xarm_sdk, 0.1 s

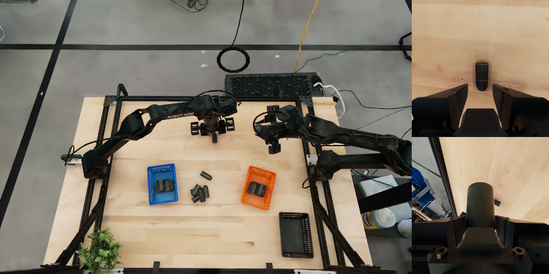R 141 -195 151, 36 66 -67, -84 -8 -53, 38. L 168 -25 41, 1 -13 -99, -6 99 -13, 32. Camera -292 8 1031, 41 0 -91, 0 -100 0
right.set_servo_cartesian([140.9, -194.9, 150.8, -141.4, 31.6, -61.8])
right.set_gripper_position(404)
left.set_servo_cartesian([167.9, -25.1, 41.4, -172.4, 0.3, -176.5])
left.set_gripper_position(345)

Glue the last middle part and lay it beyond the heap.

right.set_servo_cartesian([140.7, -195.0, 150.5, -141.4, 31.6, -61.7])
right.set_gripper_position(0)
left.set_servo_cartesian([169.0, -25.4, 37.5, -172.4, 0.5, -176.4])
left.set_gripper_position(362)
